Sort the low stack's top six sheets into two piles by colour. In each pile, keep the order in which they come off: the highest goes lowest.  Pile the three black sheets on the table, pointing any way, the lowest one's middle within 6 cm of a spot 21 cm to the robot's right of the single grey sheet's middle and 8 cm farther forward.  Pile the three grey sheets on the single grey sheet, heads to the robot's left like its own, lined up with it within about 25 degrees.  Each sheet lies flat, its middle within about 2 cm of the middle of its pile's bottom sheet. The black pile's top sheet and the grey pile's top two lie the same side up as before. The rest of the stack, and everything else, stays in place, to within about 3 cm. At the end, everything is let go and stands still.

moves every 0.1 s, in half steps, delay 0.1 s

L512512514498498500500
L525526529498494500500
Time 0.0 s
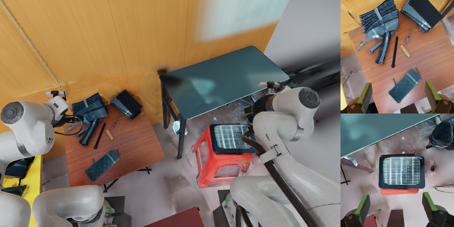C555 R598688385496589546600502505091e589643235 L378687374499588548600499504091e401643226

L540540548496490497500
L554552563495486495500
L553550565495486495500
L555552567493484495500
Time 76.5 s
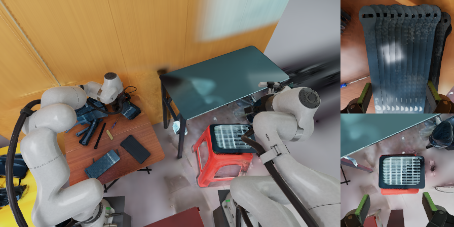C555 R598688385496589546600502505091e589643235 L410775454500600506562495578091e376653351

L498502500498502500486
L496504497496502501488
L496504497496502501489
L496504497496502501489
L496504497
L496504497
L496504497
L496504497
L496504497
L496504497
L496498497
L497492495
L504478489
L511464482
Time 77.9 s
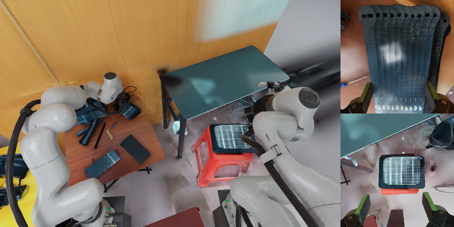C555 R598688385496589546600502505091e589643235 L410775454501600506561495579089e376652351

L525448462
L537434442
L546424423
L551418412
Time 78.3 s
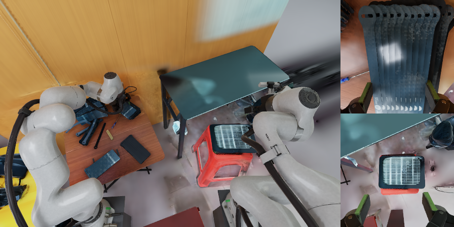C555 R598688385496589546600502505091e589643235 L412772449502600504562496579089e376649348

L544418404
L537422399
L527426397506500503490
L521432396506496503490e545404398
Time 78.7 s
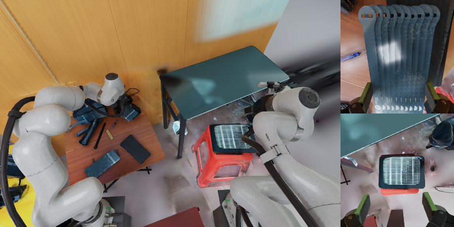C555 R598688385496589546600502505091e589643235 L418765437502600502562497579089e378640340

L515436395506484503490e556408392
L509438394505472505490
L505440393505464505490
L499444394507458507490
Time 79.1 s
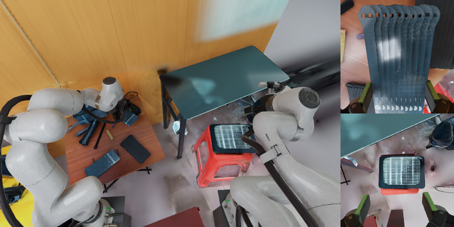C555 R598688385496589546600502505091e589643235 L419760423503600501551498586089e383630329

L493448393507456507490
L489452394507454507490
L482456395506452509490
L478460398506450509490
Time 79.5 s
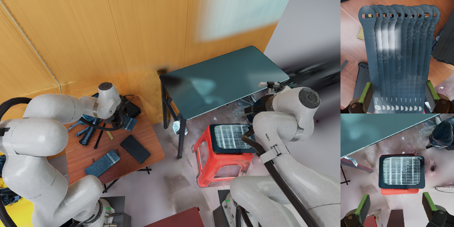C555 R598688385496589546600502505091e589643235 L417756409504600500528499596089e391622315

L473464400506450511490
L469468401506450511490
L466474405506450511490
L466478405506450511490
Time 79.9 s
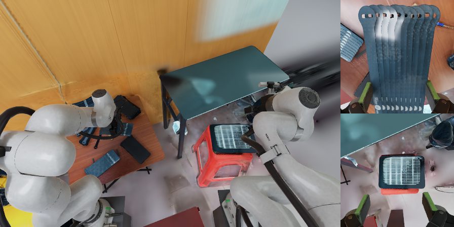C555 R598688385496589546600502505091e589643235 L413754395504600499500501600089e402618301

L464482406506450511490
L464484408506450511490
L463488410504450511490
L463492412504452509490
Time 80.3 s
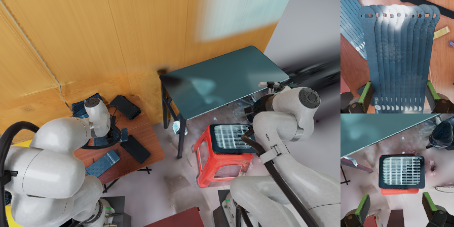C555 R598688385496589546600502505091e589643235 L406755381503600499472501596089e411618289

L463500414503452509490
L462506416503452507490
L464516420503454507490
L463524424503456507490
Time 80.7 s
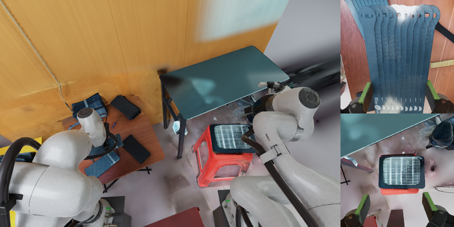C555 R598688385496589546600502505091e589643235 L400758368502600499448502585089e416619280

L465536435503458507490
L466544443505460507490
L473554459505474505490
L481558470503488505490
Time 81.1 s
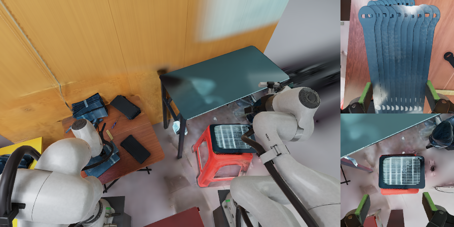C555 R598688385496589546600502505091e589643235 L393765358501600499430501571089e417619279

L493552482
L503550494
L508544503
L509540506502506500490
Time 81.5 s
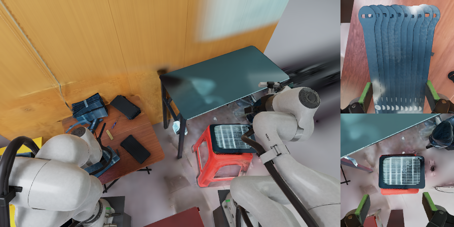C555 R598688385496589546600502505091e589643235 L390773355500600499427500568089e413618287

L511536506502508500490
L511530506502508500490
L513522508502508500490
L512518510502510500490
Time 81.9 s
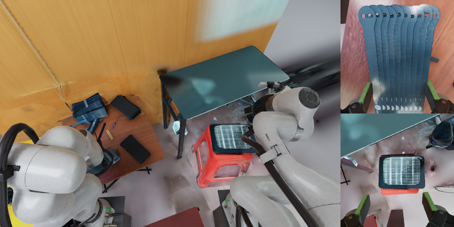C555 R598688385496589546600502505091e589643235 L390778354500600499426501568089e409618295

L512516512502510500490
L512516514502510500490
L512514514502510500490
L516508515502508500490
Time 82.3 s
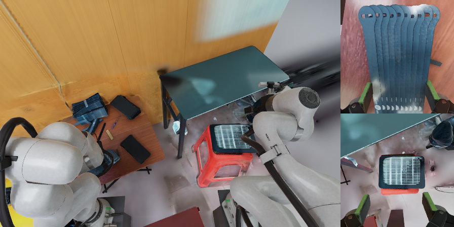C555 R598688385496589546600502505091e589643235 L389780353500600499427501569089e405618300

L516504515504506501490
L515500517504506501490
L515496517504506501490
L513496517504506501490
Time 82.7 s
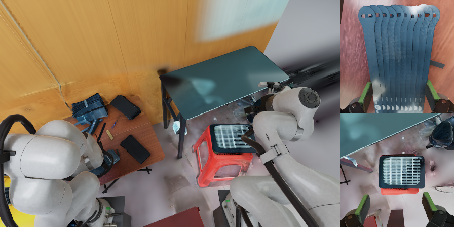C555 R598688385496589546600502505091e589643235 L390781353500600499428501569089e404618302

L511496516504506501490
L506496511
L503498507
hold
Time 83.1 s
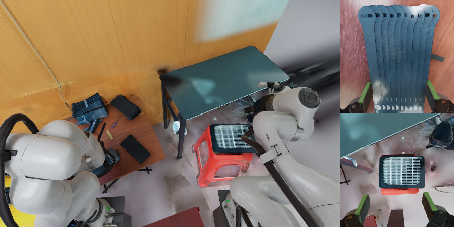C555 R598688385496589546600502505091e589643235 L391781355500600500429500570089e404618302

hold
hold
hold
hold
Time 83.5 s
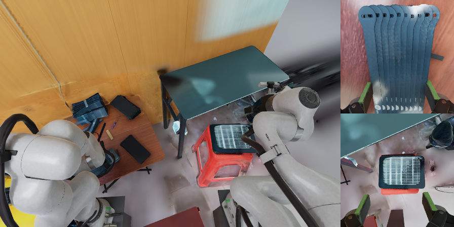C555 R598688385496589546600502505091e589643235 L391781355500600501429500571089e404618302

hold
L500500500500500500514
hold
hold
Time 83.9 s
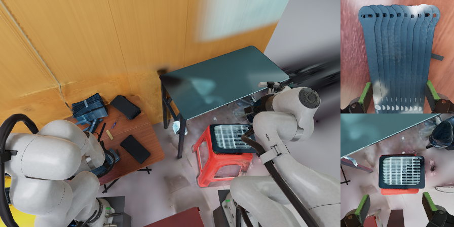C555 R598688385496589546600502505091e589643235 L391781355500600501429500571091e404618302

hold
hold
hold
hold
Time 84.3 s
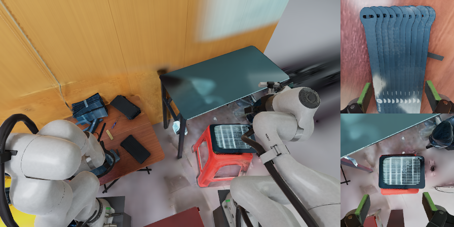C555 R598688385496589546600502505091e589643235 L391781355500600501429500571091e405618302

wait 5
L500492500
L500484500
L504456509
L507430518
L513414541499510506500
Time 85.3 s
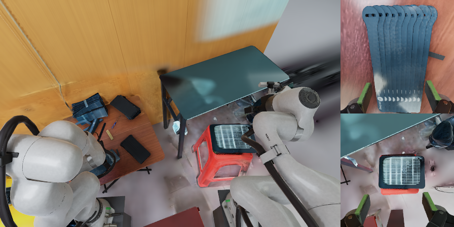C555 R598688385496589546600502505091e589643235 L392778356503600500429502570091e409619298

L516406560503518509500
L519416573503528509500
L521430575501536508500
L515454553499530506500e529510485
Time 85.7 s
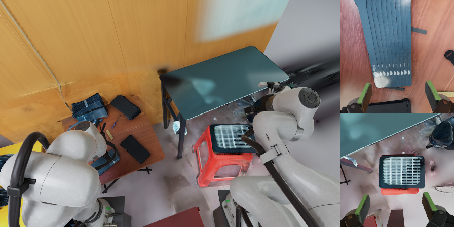C555 R598688385496589546600502505091e589643235 L396767367500600502437498578091e420620287

L517468554497532504500e508504510
L516474560495536505500
L511480549495530505500
L520484558493534503500
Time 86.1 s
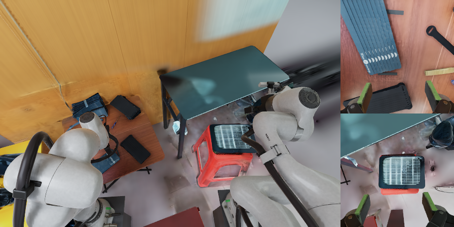C555 R598688385496589546600502505091e589643235 L399762376498600504451496587091e421620288

L525488565494540501500
L521492555494532501500
L525492563494536499500
L526494572494540499500
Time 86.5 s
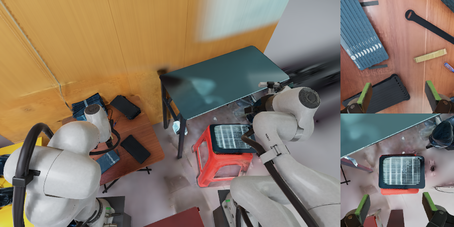C555 R598688385496589546600502505091e589643235 L402760385496600504467495594091e418620294

L522496559496532499500
L524496569496536497500
L523498561496534499500
L523496563498528498500
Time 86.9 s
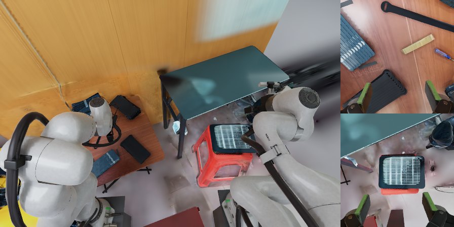C555 R598688385496589546600502505091e589643235 L404759394493600503488496599091e408619301

L523494551499518494500e350504552
L527494562500522490500e334518563
L528498570497530493500
L524502557495526495500
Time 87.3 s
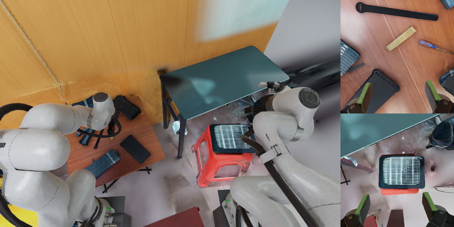C555 R598688385496589546600502505091e589643235 L406757404494600506503494600091e391620309

L527506564494530497500
L523510573494534501500
L515510562495528503500
L513510572495534503500
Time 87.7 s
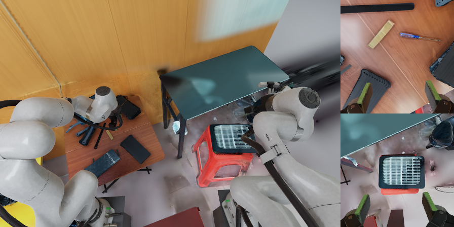C555 R598688385496589546600502505091e589643235 L411757413496600507519494598091e379625318

L510512579497538506500
L504512566497532506500e473542562
L505516574497534506500
L504518580497538508500
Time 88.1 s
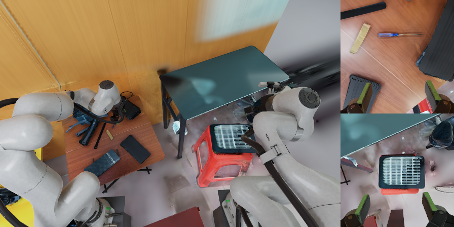C555 R598688385496589546600502505091e589643235 L413757423497600507535494593091e373630326

L498516567497532508500
L498520577497532508500
L495522584497536508500
L493522572499528508500
